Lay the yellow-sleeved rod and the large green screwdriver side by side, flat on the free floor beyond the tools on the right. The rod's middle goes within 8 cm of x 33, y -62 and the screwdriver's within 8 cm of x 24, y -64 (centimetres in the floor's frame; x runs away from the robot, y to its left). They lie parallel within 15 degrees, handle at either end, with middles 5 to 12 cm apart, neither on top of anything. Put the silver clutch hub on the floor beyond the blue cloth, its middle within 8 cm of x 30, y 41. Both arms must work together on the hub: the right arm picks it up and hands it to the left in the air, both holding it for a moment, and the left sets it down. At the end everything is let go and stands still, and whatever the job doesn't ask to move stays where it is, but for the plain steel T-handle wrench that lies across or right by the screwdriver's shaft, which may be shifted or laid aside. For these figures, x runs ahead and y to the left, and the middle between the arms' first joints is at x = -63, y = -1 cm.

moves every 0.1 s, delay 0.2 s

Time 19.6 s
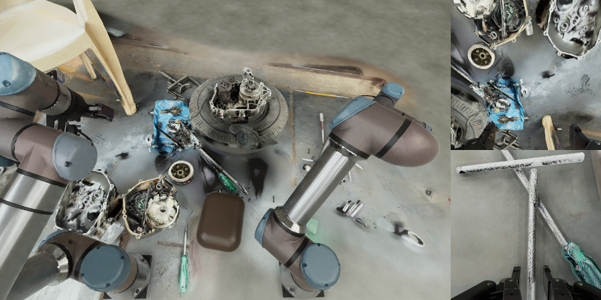C556 R670742433500600501424500566029 L407641372501589546400501500088

R499508500499501500471
R499506500499501500471
R499505500499501500471
R499504500
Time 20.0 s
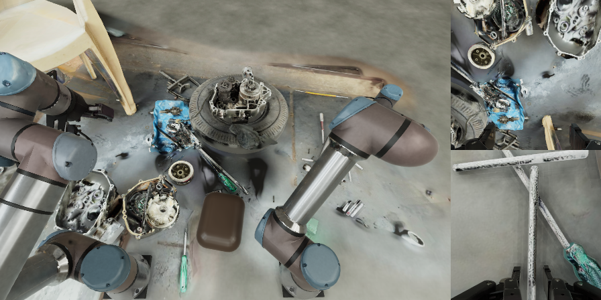C556 R670744433500600500425500566029 L407641372501589546400501500088

R499503501500500500480
R499502501500500500489
R499502500500500501489
R499502500500500501489
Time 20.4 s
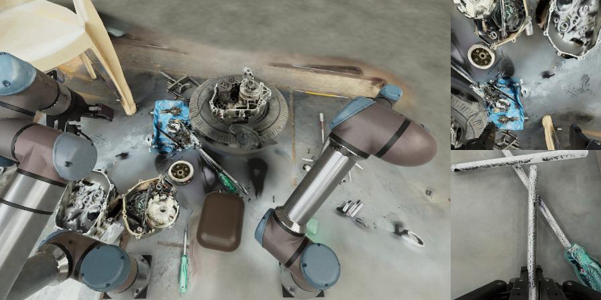C556 R670745433500600500425500566011 L407641372501589546400501500088

R499502500
R499502499
R499502499
R499502499
R499494499
R499485499
R499476499
R500468499
R501471500
R501479500
R501486500
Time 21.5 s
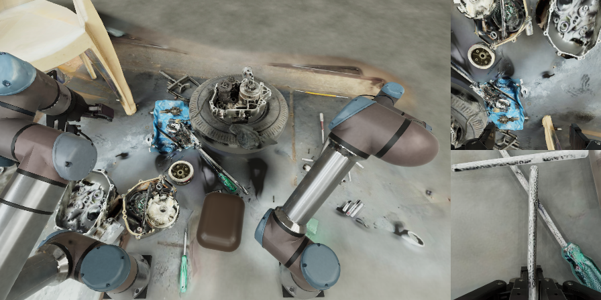C556 R670741433500600500425500566011 L407641372501589546400501500088

R501492500
R501494500
R501496500
R501497500
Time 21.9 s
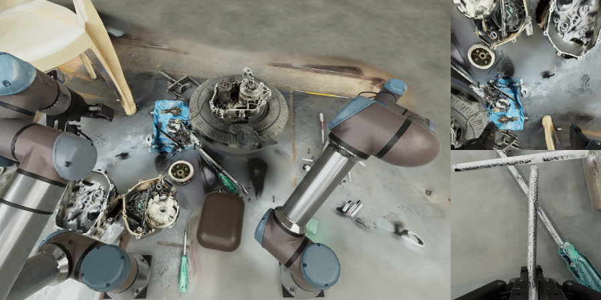C556 R670737433500600500425500566011 L407641372501589546400501500088

R501498500
hold
hold
hold
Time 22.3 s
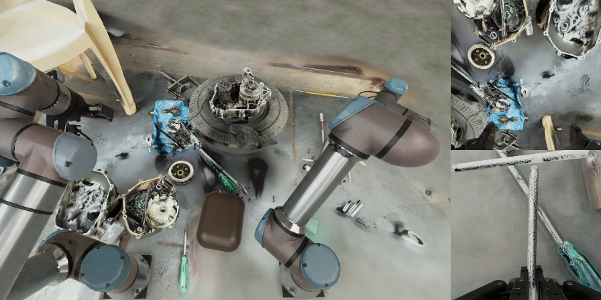C556 R670736433500600500425500566011 L407641372501589546400501500088

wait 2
R505501499
R511501498
R517502497
R521503496
R519505497
R520504497
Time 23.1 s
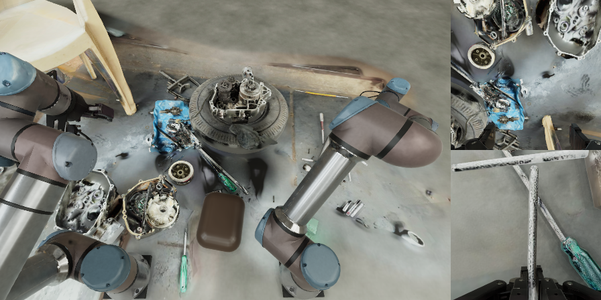C556 R672736432500600500425500566011 L407641372501589546400501500088

R520505496
R521505496
R523505495
R523505495
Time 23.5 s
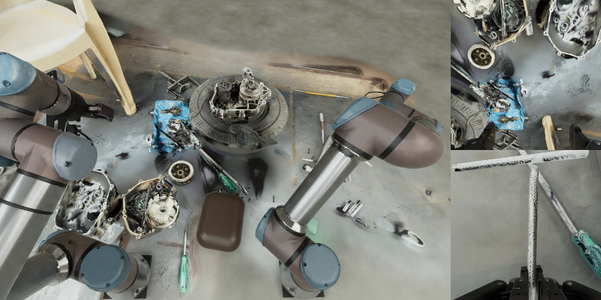C556 R677736432500600500425500566011 L407641372501589546400501500088

R524504495
R524504496
R522504496
R521508496
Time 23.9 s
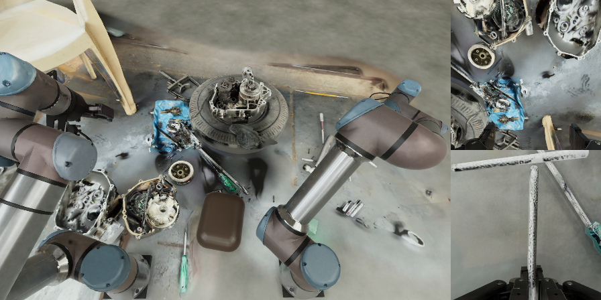C556 R683737431500600500425500566011 L407641372501589546400501500088

R520511496
R520514496
R520516496
R519517496
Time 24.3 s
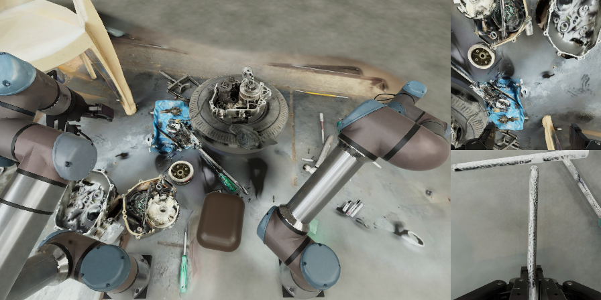C556 R688738430500600500425500566011 L407641372501589546400501500088

R516515497
R511516498
R507518499
R504516499
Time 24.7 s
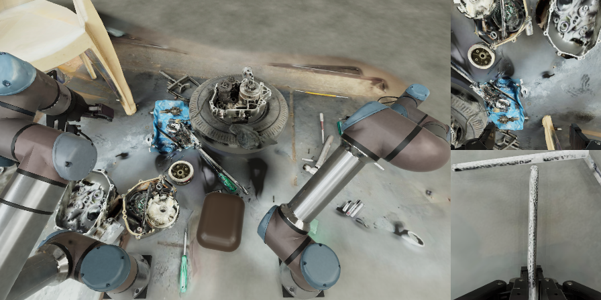C556 R693741430500600500425500566011 L407641372501589546400501500088

R502515499
R501511499500500500515
R500509499500500500515
R499507499499500500515
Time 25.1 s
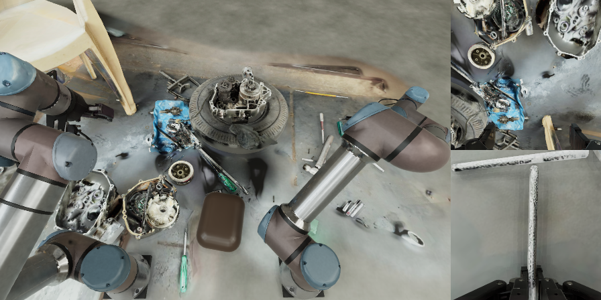C556 R694744430500600500425500566011 L407641372501589546400501500088

R499505499499500500515
R499505499499500500514
R499504499
R499503500
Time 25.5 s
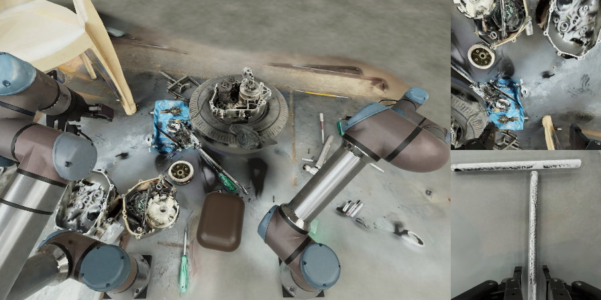C556 R694745429500600500425500566026 L407641372501589546400501500088

R498502500
R499502500
R499501500
hold
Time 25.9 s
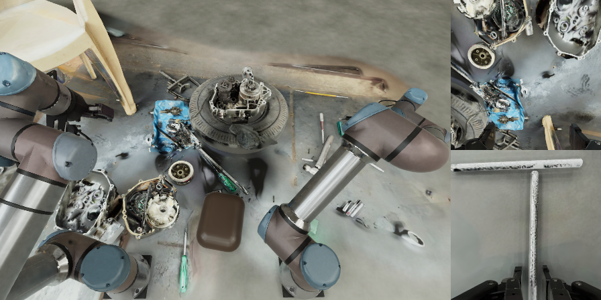C556 R694746429500600500425500566026 L407641372501589546400501500088

hold
R500489500
R500479501
R488466502500500500516
R478453505501500500516
R471453506501500500526
R468457506501500500526
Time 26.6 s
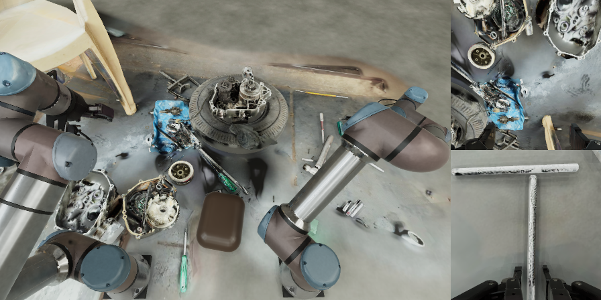C556 R693743429500600499425500566026 L407641372501589546400501500088

R475469504500500500519
R483479503500500500510
R490487501500500500505
R495492501
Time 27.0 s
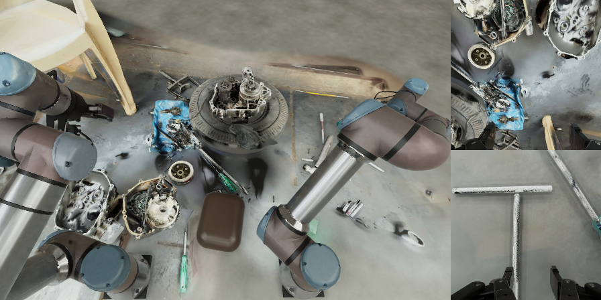C556 R686733430500600500425500566049 L407641372501589546400501500088

R498494500
R499495500
R500496500
R500498500
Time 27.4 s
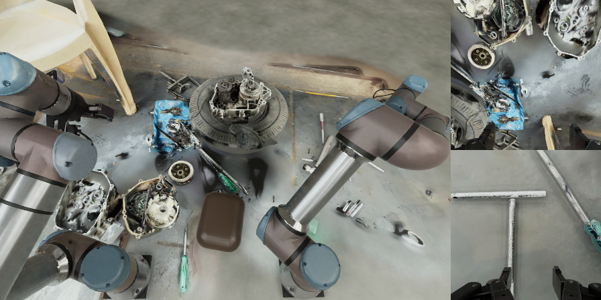C556 R684731431500600500425500566052 L407641372501589546400501500088

hold
hold
R495500504500496500500
R480499513500486500500
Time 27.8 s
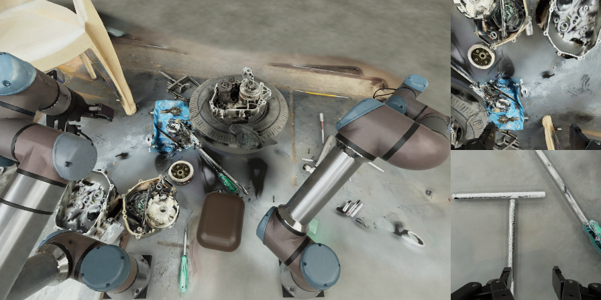C556 R684731431500600500425500566052 L407641372501589546400501500088

R459498524500471500500
R438497534500458500500
R424496539500449500500
R421496538500447500500
R433497531500455500500
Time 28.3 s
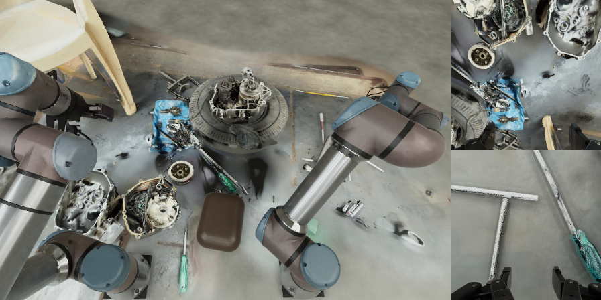C556 R676730435500600500413500550052 L407641372501589546400501500088

R453498521500469500500
R472499513500481500500
R486500507500490500500
R493500503500495500500
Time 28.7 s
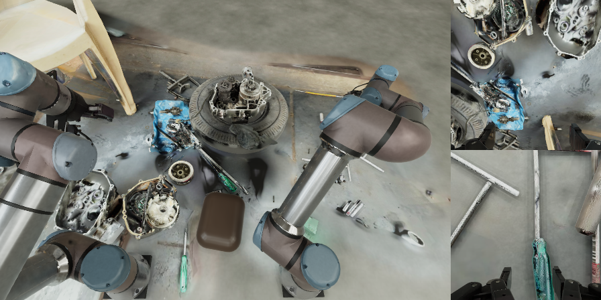C556 R660729443500600500401500515052 L407641372501589546400501500088

R497500502
hold
hold
hold
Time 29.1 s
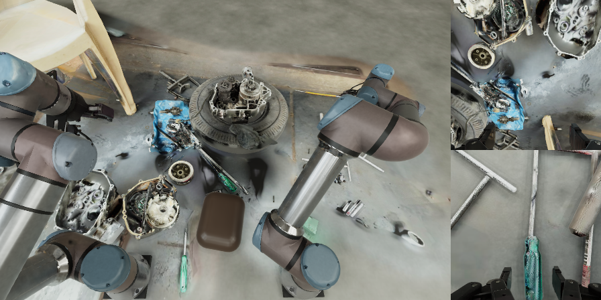C556 R657729444500600500400500509052 L407641372501589546400501500088

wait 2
R500507500
R500513501500499500500
R499519501
R498520501
R498522501500498500500
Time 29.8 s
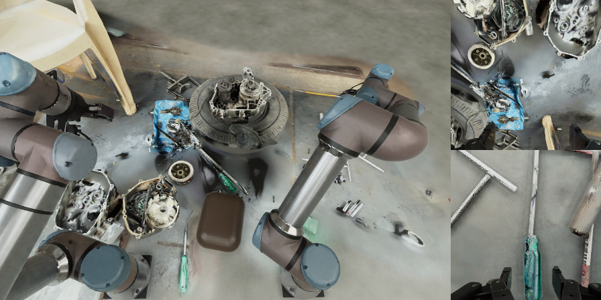C556 R657729444500600500400500508052 L407641372501589546400501500088

R498523501
R498525501
R498526501500498500500
R498526501
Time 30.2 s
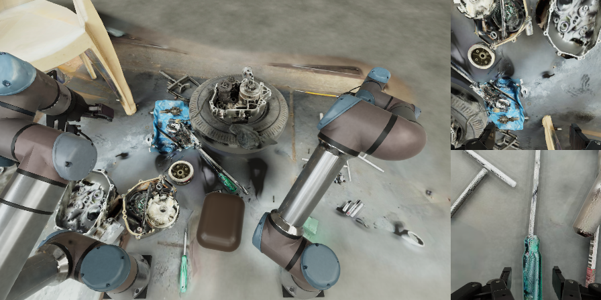C556 R657734445500600500400500507052 L407641372501589546400501500088

R498524501
R499522500
R499518500
R499515499
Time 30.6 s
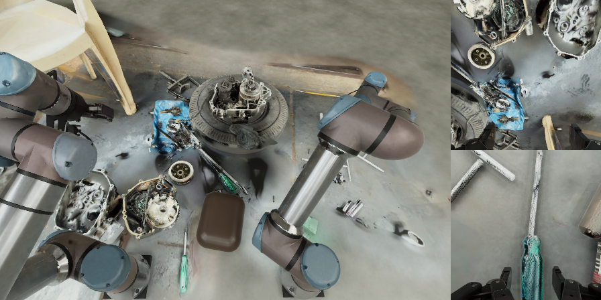C556 R656740445500600500400500505052 L407641372501589546400501500088

R499512499
R499511499
R499508499500500500460
R499506499500500500460
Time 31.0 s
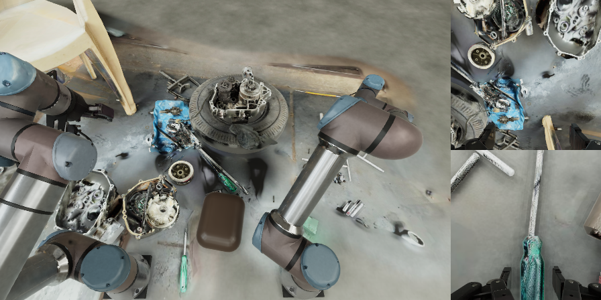C556 R656743445500600500400500505052 L407641372501589546400501500088

R499505499500500500460
R500504499
R500503499500500500460
R500503500500500500469
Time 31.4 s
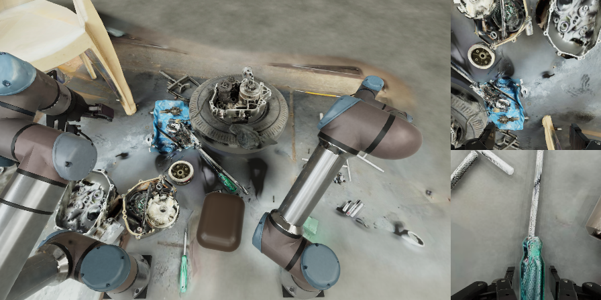C556 R656744445500600500400500505037 L407641372501589546400501500088

R499503499500500501470
R499503499499500501470
R499503499
R499503499
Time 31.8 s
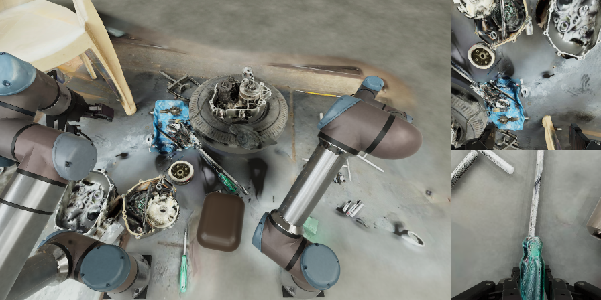C556 R656744445500600501400500505030 L407641372501589546400501500088

R499502499
R499502499
R499493499
R499483499
R499465499
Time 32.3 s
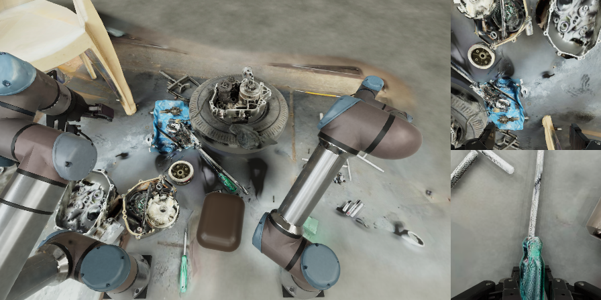C556 R656744445500600500400500505030 L407641372501589546400501500088

R500447500
R501441501
R501444501
R501458501
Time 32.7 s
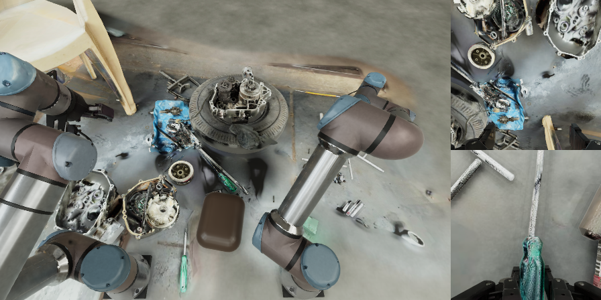C556 R656738445499600499400499505030 L407641372501589546400501500088

R500471500
R500482500
R500489500
R501493501
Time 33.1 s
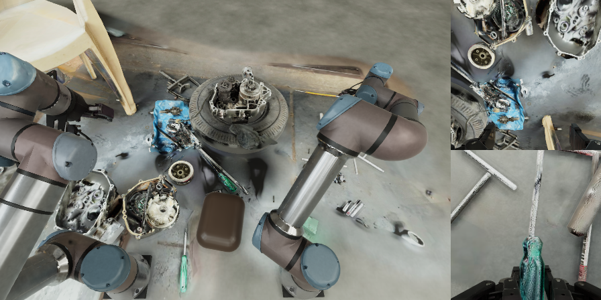C556 R656728445499600499400499505030 L407641372501589546400501500088

R501495501
R501496501
R501497500
hold
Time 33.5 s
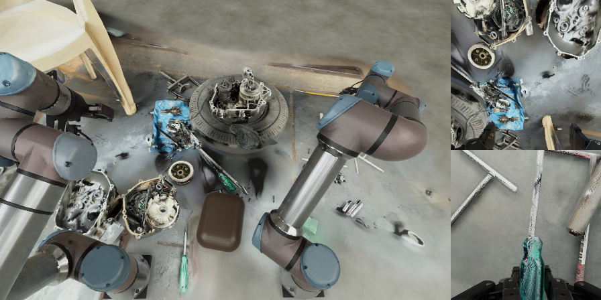C556 R656726445499600499400500505030 L407641372501589546400501500088

hold
hold
hold
hold
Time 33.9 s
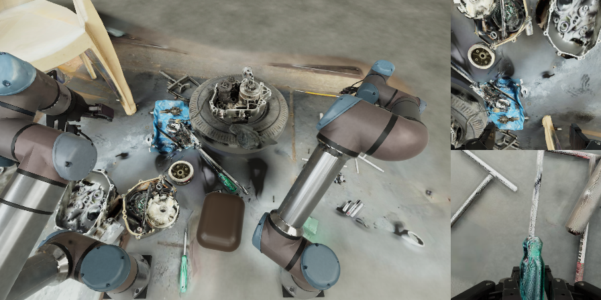C556 R656726445500600500400500505030 L407641372501589546400501500088

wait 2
R499502502500498500490
R498502509500494500490
R496502518500488500490
R493502530500481500490
R488504542500473500490
R484504552500466500490
R479506561500459500490
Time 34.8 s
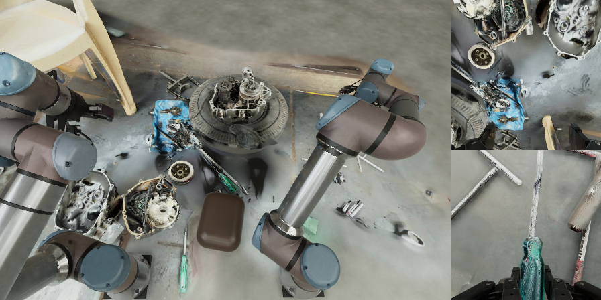C556 R656726449500600500400500496030 L407641372501589546400501500088

R474507567500454500490
R468509570500450500490
R463511572500447500490
R457512571500445500490
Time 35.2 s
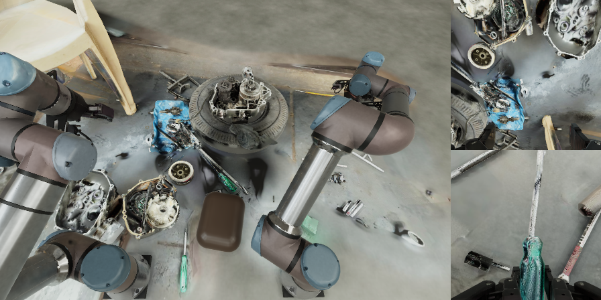C556 R651726462500600500406500465030 L407641372501589546400501500088

R453514568500445500490
R450515564500446500490
R449515558500448500490
R449515552499451500490
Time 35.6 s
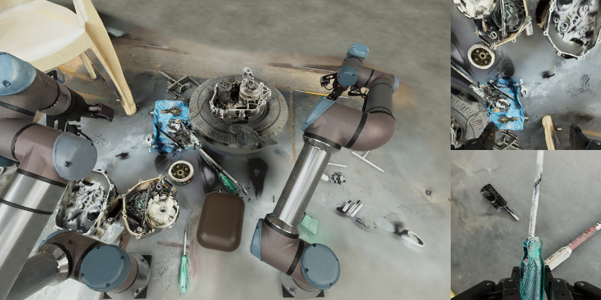C556 R642729479500600500431500428030 L407641372501589546400501500088

R452515544499456500490
R456514536499462500490
R463512528500469500490
R472509520500477500490
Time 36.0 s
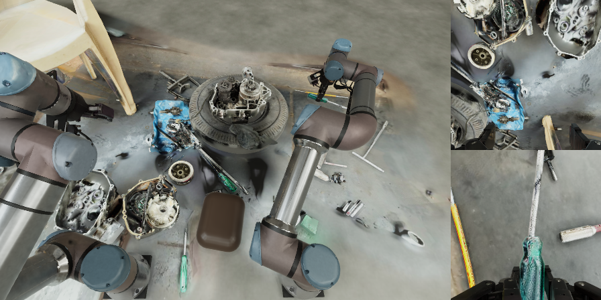C556 R630732492500600500465500406030 L407641372501589546400501500088

R481507512500485500490
R488505507500491500490
R493504504500495500490
R495503502
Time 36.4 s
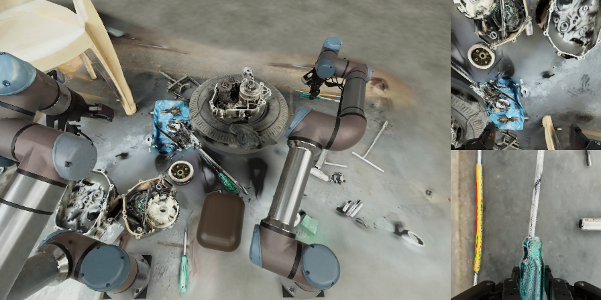C556 R623734497500600500486500401030 L407641372501589546400501500088

R497503501
R497502501
R498502500
R498502500
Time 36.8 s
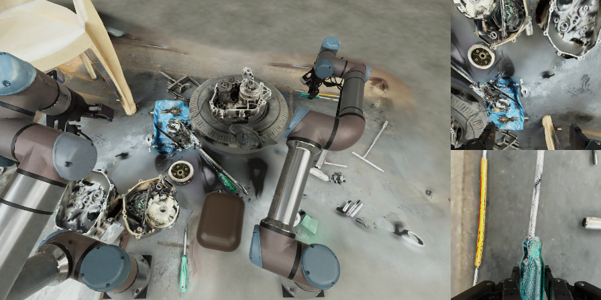C556 R622734498500600500489500401030 L407641372501589546400501500088

hold
hold
hold
hold
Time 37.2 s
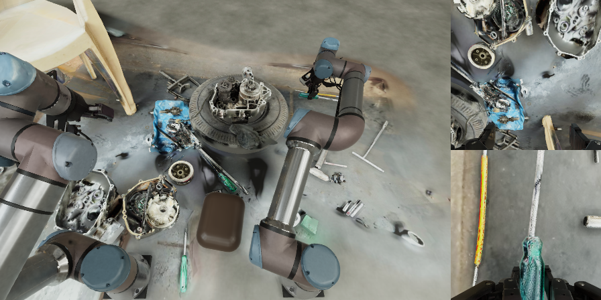C556 R622735498500600500489500401030 L407641372501589546400501500088

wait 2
R501498500
R501498500
R501504500
R501510500
R501516500
R501518500
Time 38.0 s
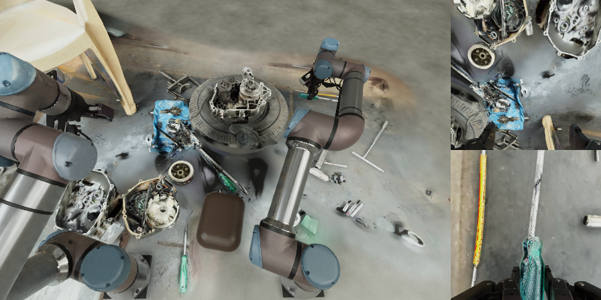C556 R622735498500600500489500401030 L407641372501589546400501500088

R501521500
R501523500
R501520500
R500518500
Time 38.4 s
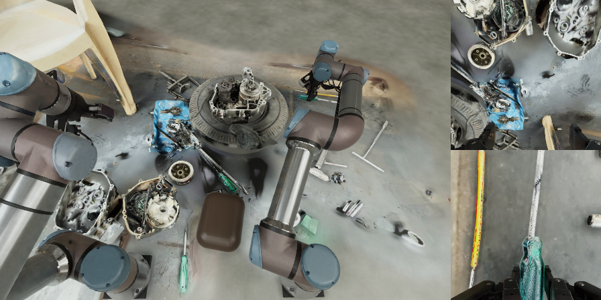C556 R622738498500600501489501401030 L407641372501589546400501500088

R500514500
R500512499
R500511499
R500509499499500500518
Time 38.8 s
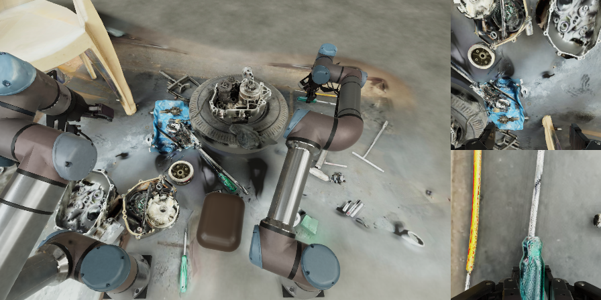C556 R622742498500600501489501401030 L407641372501589546400501500088

R500507499499500500518
R500506499499500500518
R501504500499500500518
R500503500500500500518
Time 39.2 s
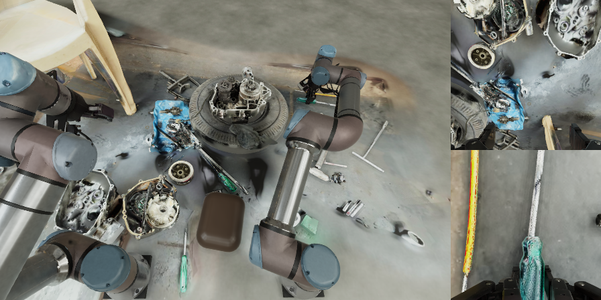C556 R622744498500600500489500401030 L407641372501589546400501500088

R500503500
R500503499
R500502500
hold
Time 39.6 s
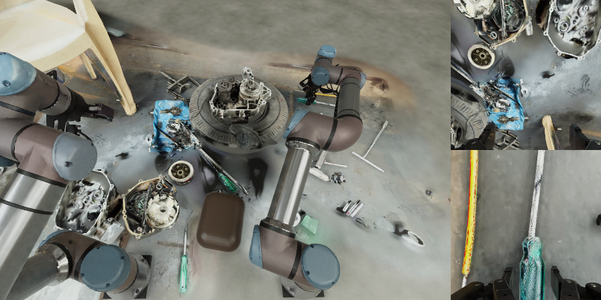C556 R622744498500600500489500401048 L407641372501589546400501500088

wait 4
R500485500
R500472499
R490457486499496501500
R481446474498491502500
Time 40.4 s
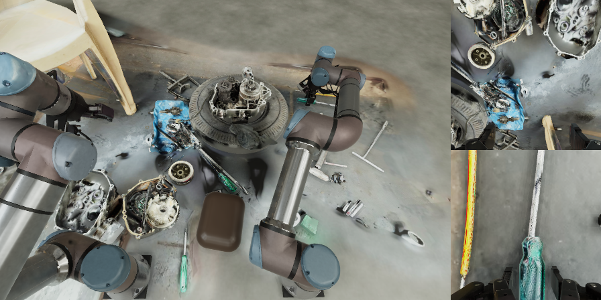C556 R622744498500600500489500401048 L407641372501589546400501500088

R469443459498486503500
R460443449497482504500
R455444442497480504495
R464458454498484503495
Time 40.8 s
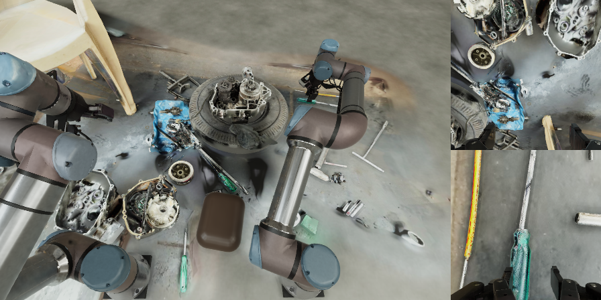C556 R618733493498600499495499400048 L407641372501589546400501500088

R463459452498484504495
R462458450497483504490
R458454445497481504500
R454450440497480505500
